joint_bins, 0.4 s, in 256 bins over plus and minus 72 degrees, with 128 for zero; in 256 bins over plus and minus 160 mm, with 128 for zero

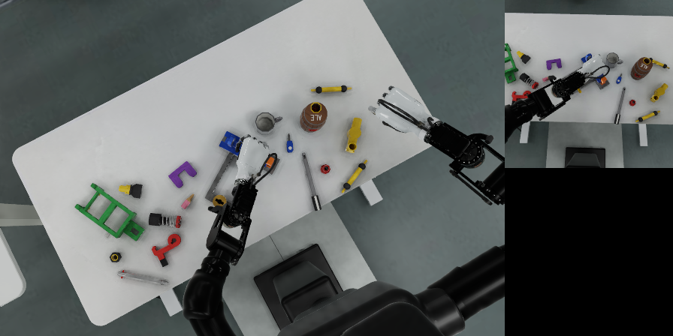R joints 36 -82 51 105 -103 18 6, 408 -351 254, 4 37 -93, 93 32 17, 24, tips -67 134 179, -67 174 195, -65 125 143, -84 131 131, -103 137 120. L joints -68 -1 0 -45 123 3 3, 505 -45 43, 12 -17 -98, 53 -82 21, 29, tips 39 113 195, 41 175 210, 45 124 155, 66 127 146, 87 134 139. Camera 343 54 1395, 9 -5 -99, -48 -88 0

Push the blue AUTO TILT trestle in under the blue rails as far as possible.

128 128 128 128 128 128 128 83 128 128 128 128 128 128 128 128 128 128 128 128 128 128 128 128 128 128 128 128 128 128 0 128 131 128 128 122 127 128 128 128 128 128 128 128 128 128
